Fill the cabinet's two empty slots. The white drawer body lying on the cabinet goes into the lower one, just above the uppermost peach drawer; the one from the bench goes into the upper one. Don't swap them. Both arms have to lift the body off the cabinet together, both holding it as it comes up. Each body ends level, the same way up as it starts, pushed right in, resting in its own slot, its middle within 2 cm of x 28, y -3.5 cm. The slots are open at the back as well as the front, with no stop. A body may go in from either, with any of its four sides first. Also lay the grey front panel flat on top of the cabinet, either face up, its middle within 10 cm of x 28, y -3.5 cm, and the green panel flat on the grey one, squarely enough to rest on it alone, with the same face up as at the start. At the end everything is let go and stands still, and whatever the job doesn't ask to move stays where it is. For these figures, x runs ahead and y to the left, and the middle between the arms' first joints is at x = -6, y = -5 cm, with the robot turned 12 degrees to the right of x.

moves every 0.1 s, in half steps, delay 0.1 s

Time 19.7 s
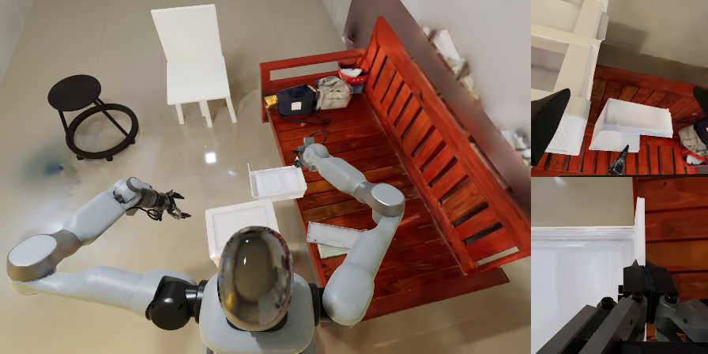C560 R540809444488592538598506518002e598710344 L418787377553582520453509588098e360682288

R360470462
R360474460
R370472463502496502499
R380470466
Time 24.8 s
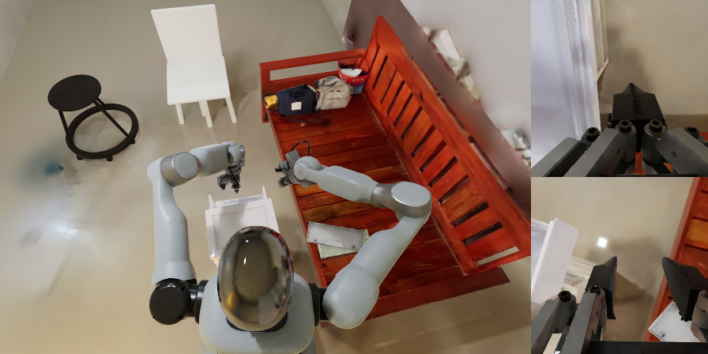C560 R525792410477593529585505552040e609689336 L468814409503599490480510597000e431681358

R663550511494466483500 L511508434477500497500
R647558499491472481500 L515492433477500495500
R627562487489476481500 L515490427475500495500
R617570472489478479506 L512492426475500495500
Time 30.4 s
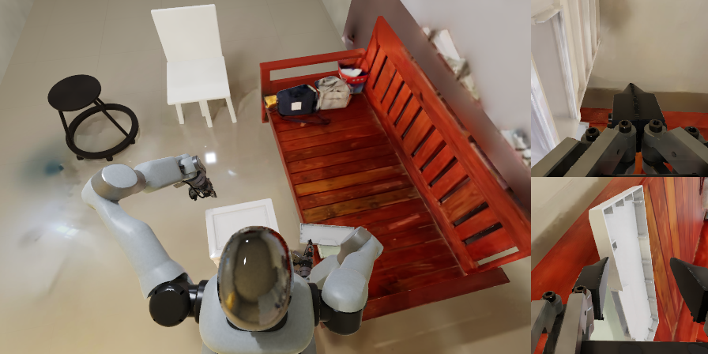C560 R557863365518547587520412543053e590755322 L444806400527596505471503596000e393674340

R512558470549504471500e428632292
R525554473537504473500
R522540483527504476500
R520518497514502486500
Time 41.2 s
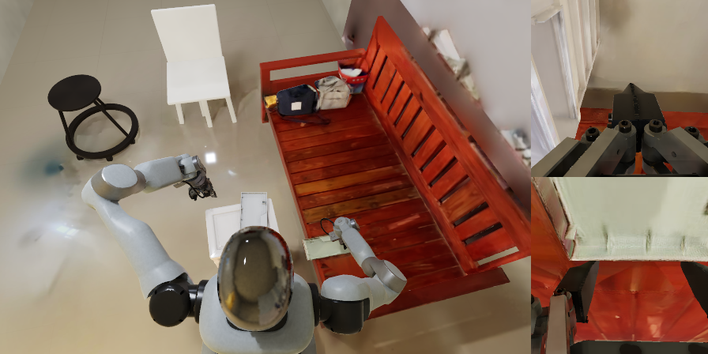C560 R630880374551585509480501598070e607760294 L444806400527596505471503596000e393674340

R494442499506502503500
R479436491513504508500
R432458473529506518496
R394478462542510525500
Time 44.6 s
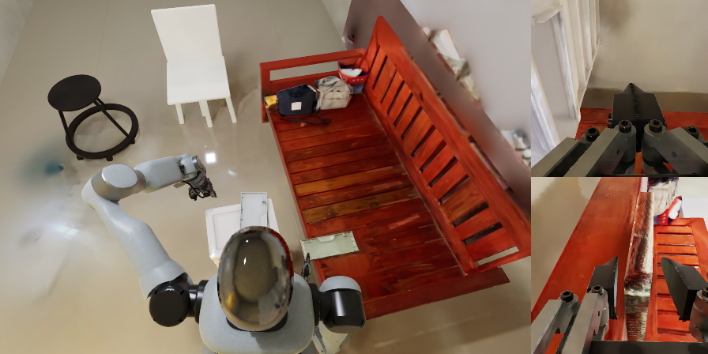C560 R561879356521514597503401514032e558783255 L444806400527596505471503596000e393674340

R497492496498498498475
R501496492496500501481
R501482490498500500481
R499472494498500500481
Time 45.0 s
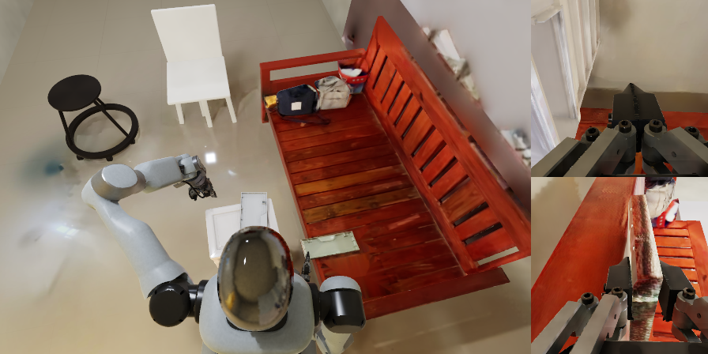C560 R561876356521514597501401514020e563781252 L444806400527596505471503596000e393674340

R498448500502498502490
R497430504504496501490e563474457
R497392508508492501490e585460444
R489362511510488501490
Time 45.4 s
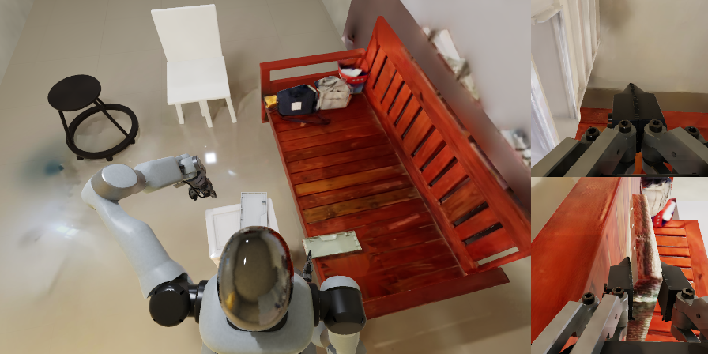C560 R562863356519514597500401514019e573776242 L444806400526596505471503596000e393674340

R489344511512488500490
R490342513512488502490
R494344513510490503490
R496344513510490501490e552438449
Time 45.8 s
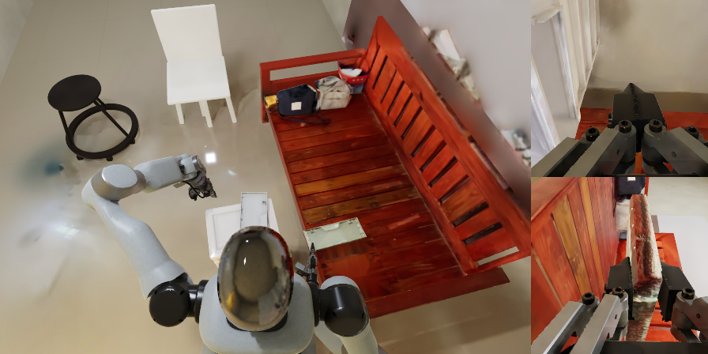C560 R561837358512508599499400508019e589765233 L444806400526596505471503596000e393674340

R487346512510488501490e542438450
R489348510510488501490
R475350509508482501490
R463354507506478501490e554430481
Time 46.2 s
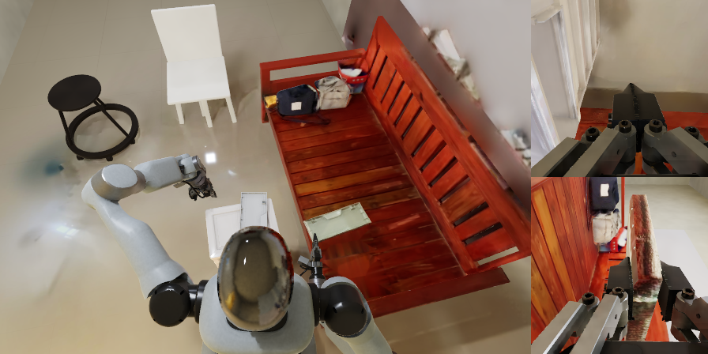C560 R558805360501503600499400503019e602751225 L444806400526596505471503596000e393674340

R446356503506472501490e546430482
R440360502504470501490
R429376495502466502490
R420390487502462502490e555434521
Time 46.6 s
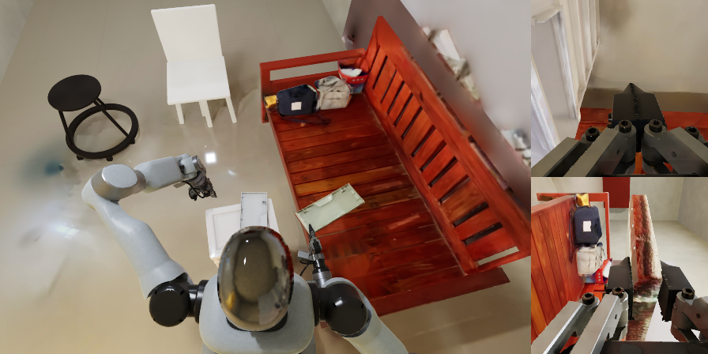C560 R547783361482502598499400502019e612738225 L444806400526596505471503596000e393674340

R411428469502458502490e546444524
R410450458504456499490
R406478446502452500490
R401488441500450500490
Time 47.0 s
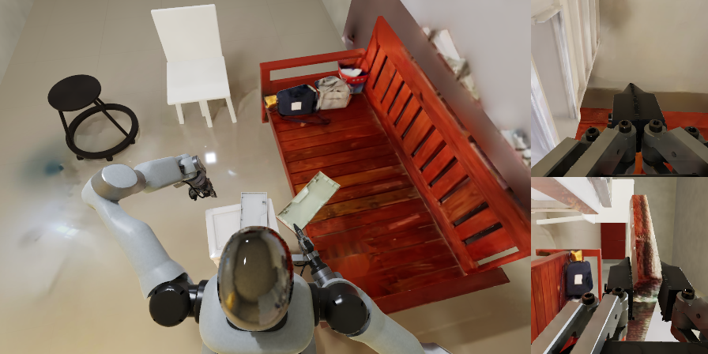C560 R528770354453501588499400500019e623727232 L444806400526596505471503596000e393674340

R411498437500450500490
R421500434502450500490
R441506433502450500490
R455508431500450500490
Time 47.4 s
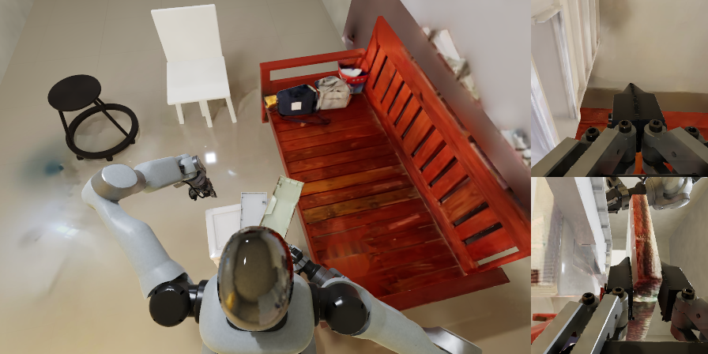C560 R509769340424500565500400500019e629723242 L444806400526596505471503596000e393674340

R465510432502450498490
R467510432502450498490
R475516449502462500490
R481520462502472500490
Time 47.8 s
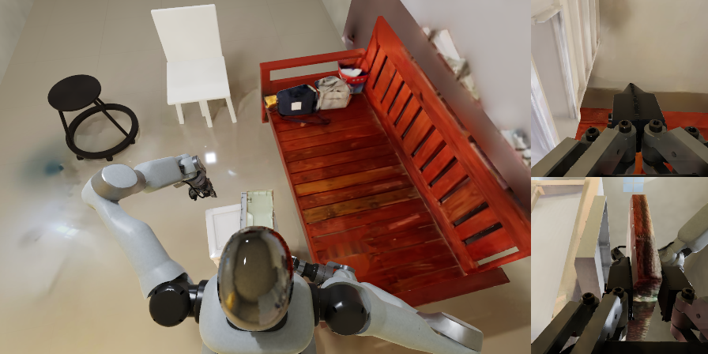C560 R500771325406501533499400500019e632723250 L444806400526596505471503596000e393674340

R491528481500486500490
R498530498
R500520502
R500504502
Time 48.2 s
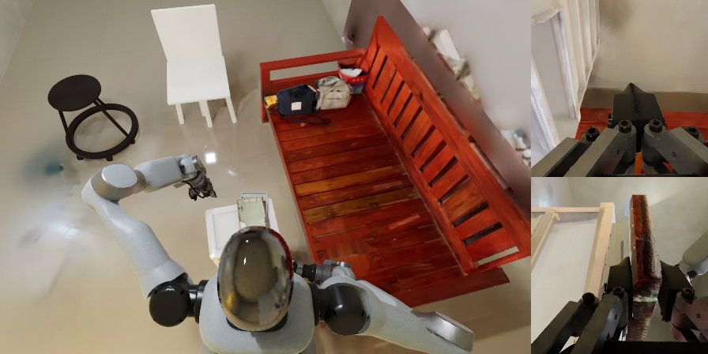C560 R498777321403501524499400500019e630729251 L444806400526596505471503596000e393674340

hold
hold
R500498500500500500527
R502498500500500500527
R535498491500500500523
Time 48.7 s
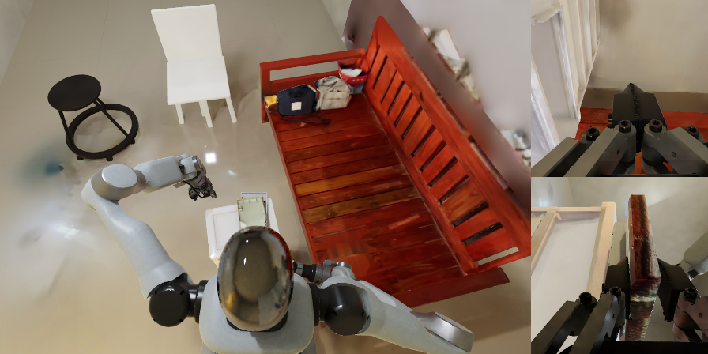C560 R499777321403501524499400499030e630728251 L444806400526596505471503596000e393674340

R569500485500500500507
R584510481
R586510480
R551508487
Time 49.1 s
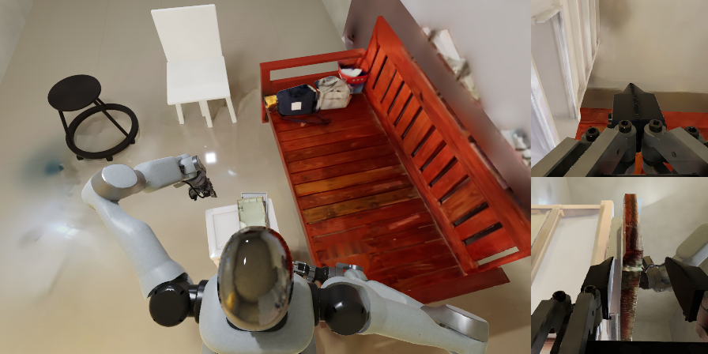C560 R512776318403500524500400499045e635716255 L444806400526596505471503596000e393674340

R516508496
hold
hold
hold
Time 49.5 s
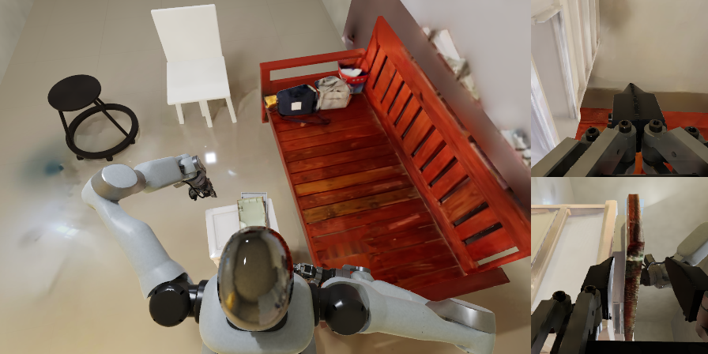C560 R516777317403501524499400499045e636710259 L444806400526596505471503596000e393674340

hold
hold
hold
hold
